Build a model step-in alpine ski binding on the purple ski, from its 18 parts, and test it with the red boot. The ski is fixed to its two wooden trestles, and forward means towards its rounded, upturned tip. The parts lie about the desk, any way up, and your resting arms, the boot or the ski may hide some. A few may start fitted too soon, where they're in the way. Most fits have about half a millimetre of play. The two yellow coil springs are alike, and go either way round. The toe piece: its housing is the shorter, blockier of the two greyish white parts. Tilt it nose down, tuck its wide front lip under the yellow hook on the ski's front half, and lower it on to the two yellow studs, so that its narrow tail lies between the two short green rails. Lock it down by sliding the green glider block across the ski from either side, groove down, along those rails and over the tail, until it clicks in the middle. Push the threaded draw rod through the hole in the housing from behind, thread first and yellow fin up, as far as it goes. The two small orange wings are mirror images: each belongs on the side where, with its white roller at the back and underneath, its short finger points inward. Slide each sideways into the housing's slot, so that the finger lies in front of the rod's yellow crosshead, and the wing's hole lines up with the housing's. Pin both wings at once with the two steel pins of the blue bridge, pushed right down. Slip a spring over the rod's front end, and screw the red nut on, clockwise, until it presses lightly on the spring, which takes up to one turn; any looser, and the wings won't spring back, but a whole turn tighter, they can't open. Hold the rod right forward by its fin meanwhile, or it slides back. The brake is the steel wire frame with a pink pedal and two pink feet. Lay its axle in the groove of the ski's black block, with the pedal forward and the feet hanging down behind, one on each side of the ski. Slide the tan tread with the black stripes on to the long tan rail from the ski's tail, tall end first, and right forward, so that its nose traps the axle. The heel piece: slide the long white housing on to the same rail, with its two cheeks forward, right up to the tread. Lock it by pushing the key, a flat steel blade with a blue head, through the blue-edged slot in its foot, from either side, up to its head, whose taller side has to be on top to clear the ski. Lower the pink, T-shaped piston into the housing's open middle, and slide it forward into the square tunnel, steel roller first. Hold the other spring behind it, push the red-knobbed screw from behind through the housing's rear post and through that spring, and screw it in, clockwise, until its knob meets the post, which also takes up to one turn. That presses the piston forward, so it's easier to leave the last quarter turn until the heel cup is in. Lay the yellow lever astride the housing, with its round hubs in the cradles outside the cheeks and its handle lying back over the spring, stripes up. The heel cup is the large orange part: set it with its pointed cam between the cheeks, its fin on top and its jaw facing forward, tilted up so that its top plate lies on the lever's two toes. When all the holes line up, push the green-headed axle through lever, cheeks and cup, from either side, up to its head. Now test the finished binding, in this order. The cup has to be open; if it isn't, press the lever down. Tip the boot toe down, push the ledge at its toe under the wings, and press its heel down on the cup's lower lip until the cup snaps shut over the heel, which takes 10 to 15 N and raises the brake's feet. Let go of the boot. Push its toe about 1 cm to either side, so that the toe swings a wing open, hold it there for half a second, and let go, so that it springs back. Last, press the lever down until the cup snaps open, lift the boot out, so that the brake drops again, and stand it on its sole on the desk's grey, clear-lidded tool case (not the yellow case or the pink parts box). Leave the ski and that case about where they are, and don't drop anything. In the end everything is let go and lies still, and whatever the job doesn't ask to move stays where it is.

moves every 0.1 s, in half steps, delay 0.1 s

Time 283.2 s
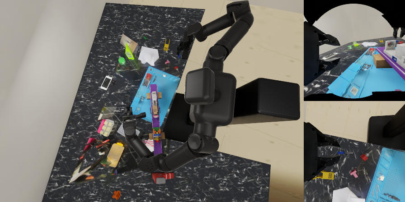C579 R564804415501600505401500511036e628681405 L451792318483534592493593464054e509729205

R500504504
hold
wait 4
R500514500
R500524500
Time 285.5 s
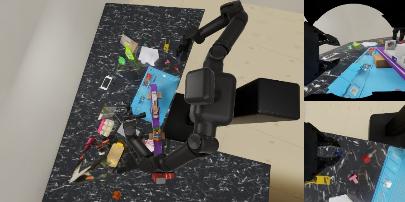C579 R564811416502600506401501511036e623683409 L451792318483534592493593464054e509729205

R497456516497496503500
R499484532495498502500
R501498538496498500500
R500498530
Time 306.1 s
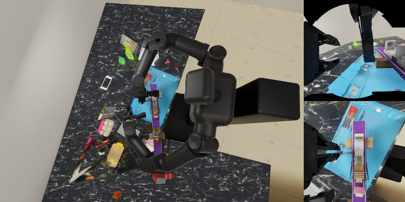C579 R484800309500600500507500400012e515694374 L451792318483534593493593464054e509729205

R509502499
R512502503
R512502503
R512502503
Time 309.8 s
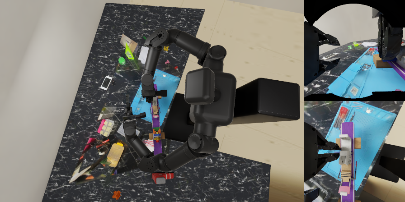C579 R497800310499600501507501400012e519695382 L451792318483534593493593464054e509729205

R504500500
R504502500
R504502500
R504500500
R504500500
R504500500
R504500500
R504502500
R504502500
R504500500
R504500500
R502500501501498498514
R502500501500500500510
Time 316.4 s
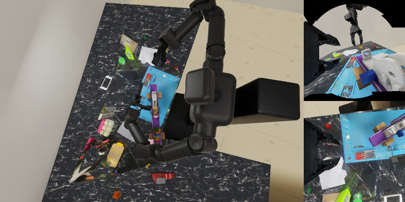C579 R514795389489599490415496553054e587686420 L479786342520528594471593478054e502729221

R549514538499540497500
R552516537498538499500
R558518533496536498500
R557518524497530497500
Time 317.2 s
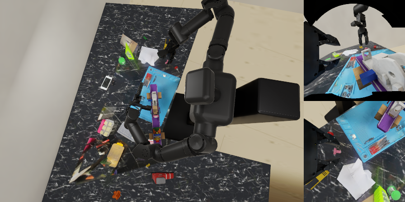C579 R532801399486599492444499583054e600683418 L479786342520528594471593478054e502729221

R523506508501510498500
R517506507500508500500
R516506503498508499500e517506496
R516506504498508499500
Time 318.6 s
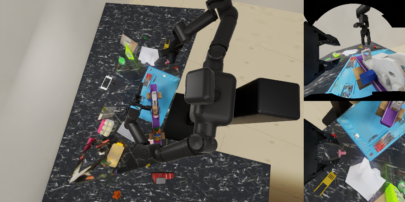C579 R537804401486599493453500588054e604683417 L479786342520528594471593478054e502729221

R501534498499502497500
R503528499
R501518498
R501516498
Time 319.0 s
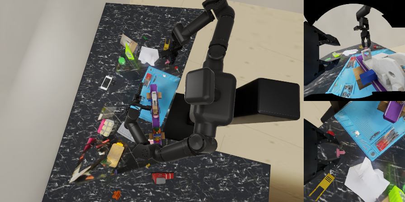C579 R537809401487599492454500589054e601684418 L479786342520528594471593478054e502729221

R499514497
R502514496
R499514497
R499516497
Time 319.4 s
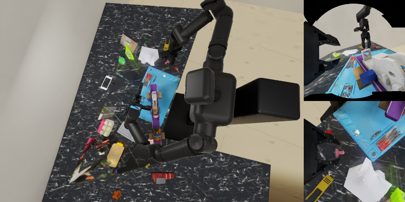C579 R536812401487599492454500589054e599685418 L479786342520528594471593478054e502729221

R499514497
R503508497
hold
hold
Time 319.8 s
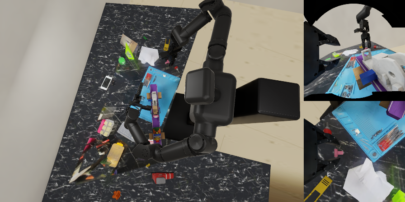C579 R536814401487599492454501589054e597686419 L479786342520528594471593478054e502729221

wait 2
R500500500500500500494
R500500500500500500494
R500500500500500500488
R500500500500500500488
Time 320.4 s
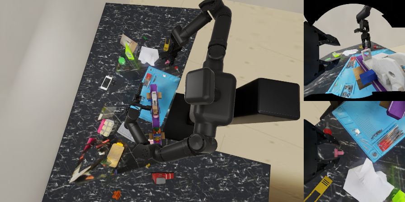C579 R537814401487599492454501589047e597686419 L479786342520528594471593478054e502729221

R500500500500500500488
R500500500500500500488
R500500500500500500488
R500500500500500500488
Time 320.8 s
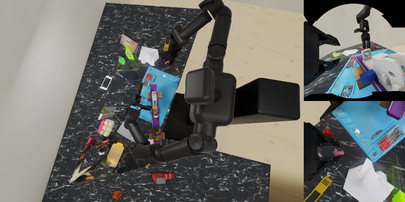C579 R536814401487599493454500589033e597686419 L479786342520528594471593478054e502729221

R501500498500500500488
R501500498500500500494
R501500498500500500494
R501500498500500500494
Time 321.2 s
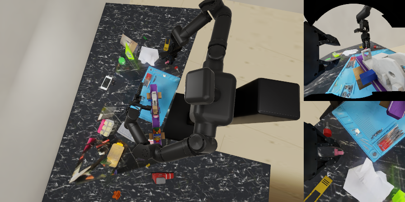C579 R536814401487599493454500589032e597686419 L479786342520528594471593478054e502729221

R501500498500500500504
hold
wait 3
R495468487500494500500
R489434474498490499500
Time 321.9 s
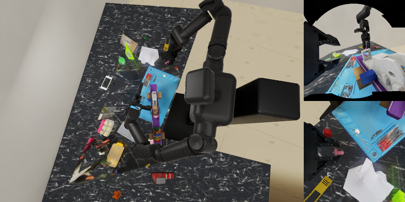C579 R538812399488599492452502588032e598685419 L479786342520528594471593478054e502729221

R468438458498482504500
R459460448499476506500
R468474438498474506500
R468476438498474504500
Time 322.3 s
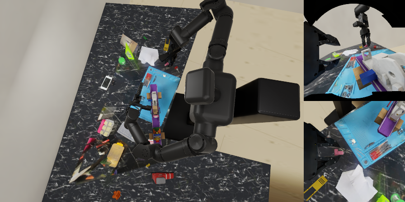C579 R533803389488599489440502580032e597685419 L479786342520528594471593478054e502729221

R468476437497474503500
R466474438496474505500
R469476441498474504500
R466476438498472504500
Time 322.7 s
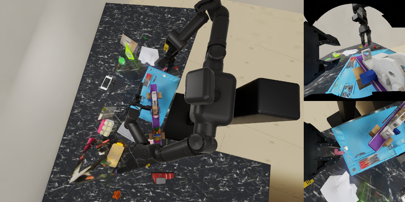C579 R528799376490598484426503568033e590686419 L479786342520528594471593478054e502729221

R466476438498472504500
R467476440498474504500
R466476438497474503500
R468476438497474503500
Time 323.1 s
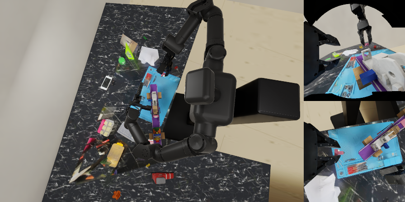C579 R523795362492598480415504552033e579687419 L479786342520528594471593478054e502729221

R468474438498474506500
R466474438498474506500
R467476440498474504500
R465476439498474504500e429486483
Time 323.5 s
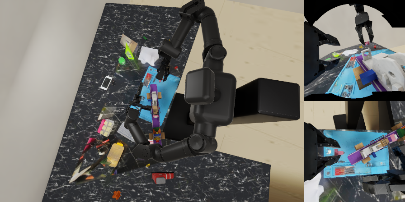C579 R518790349495597476407504536033e566686418 L479786342520528594471593478054e502729221

R466476438498474506500e428484480
R467476440498474506500
R469476441498474504500
R465476439498474504500
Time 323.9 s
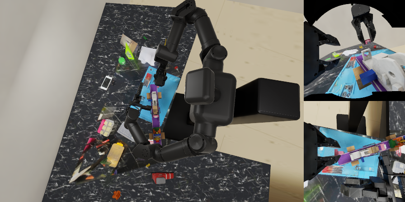C579 R513786336498597474402503517033e553685413 L479786342520528594471593478054e502729221

R463476439496474505500
R474484465498486504500
R478494471500488504500
R478498465498486504500
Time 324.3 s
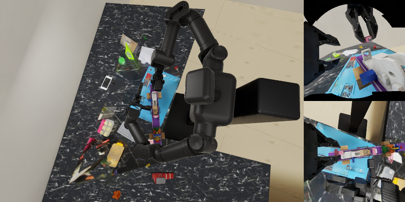C579 R509783327500596472400501504033e544683408 L479786342520528594471593478054e502729221

R479498463497486501500
R481500472499488502500
R483500478499490502500
R489500489
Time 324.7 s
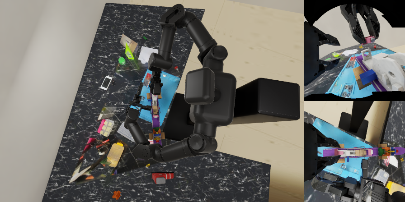C579 R507784320503596471400501495033e538683405 L479786342520528594471593478054e502729221

R490506498
R493510501
R496512500
R496514498
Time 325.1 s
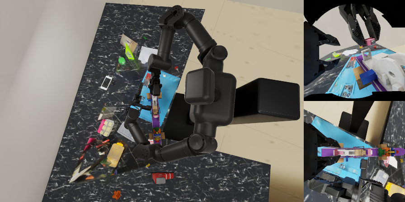C579 R506785320503596471400501494033e537684404 L479786342520528594471593478054e502729221

R496514498
R496514500
R496508500
R496502500
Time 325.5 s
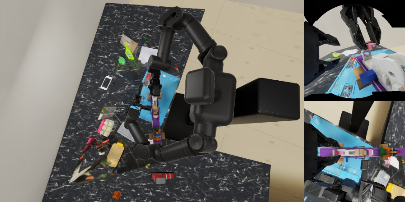C579 R506788320503596471400501494033e537685404 L479786342520528594471593478054e502729221

R496500500
R496500500
R496500500
R496500500
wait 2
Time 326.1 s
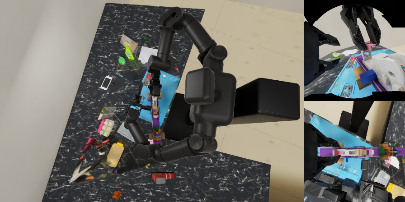C579 R505788320502596471400501494033e537685404 L479786342520528594471593478054e502729221

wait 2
R500502500
R501502503499500502500
R501504503
R504504502
R503510499
R500514500
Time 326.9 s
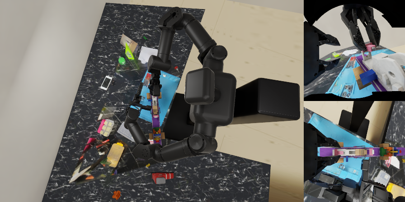C579 R505789320501596471400500494033e537686404 L479786342520528594471593478054e502729221

R502516501
R502516501
R502516501
R502516501
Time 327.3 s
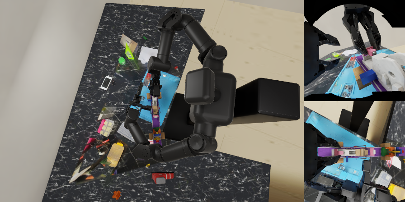C579 R505792320501596471400500494033e537688403 L479786342520528594471593478054e502729221

R501514498
R502514496
R501508492
R503502488
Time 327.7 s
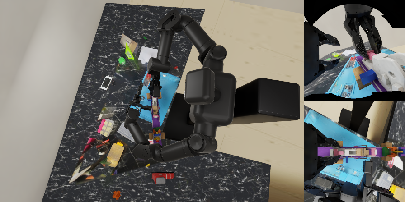C579 R506795319501596471400500494033e536689402 L479786342520528594471593478054e502729221

R502500490
R500500489
R500500489
R499498491
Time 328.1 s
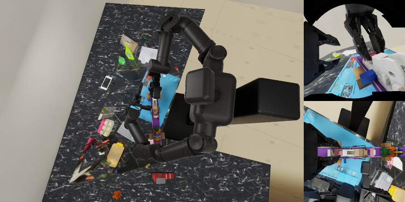C579 R506795317501596471400500494033e534690401 L479786342520528594471593478054e502729221

hold
hold
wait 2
R501500494
R501500487
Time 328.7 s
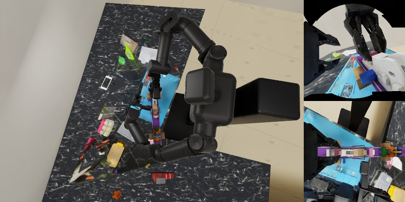C579 R506795316501596471400500494033e534690400 L479786342520528594471593478054e502729221

R502498486
R500498489
R500500489
R501500487
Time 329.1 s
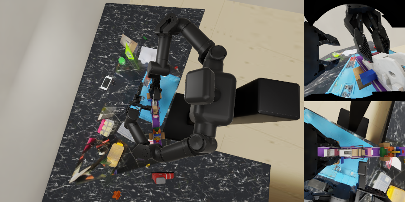C579 R506795314501596471400500494033e532691399 L479786342520528594471593478054e502729221

R501500487
R499498491
hold
hold
